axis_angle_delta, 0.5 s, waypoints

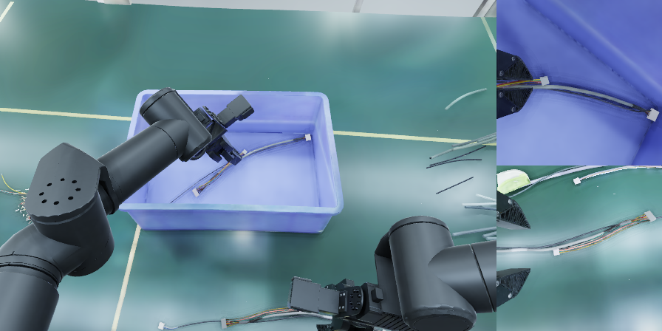R 236 -158 83, 3 16 -99, 99 -14 0, 50. L 621 56 27, 24 -34 -91, -81 -59 1, 11. Camera 164 -3 834, 47 3 -88, 5 -100 0

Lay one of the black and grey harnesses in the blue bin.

right position: -0.4 0.5 -0.4; rotation: 0.34 0.73 0.59 0.2; gripper: 5.0
left position: 0.0 0.0 0.0; rotation: 0.66 -0.05 -0.75 0.8; gripper: 0.0
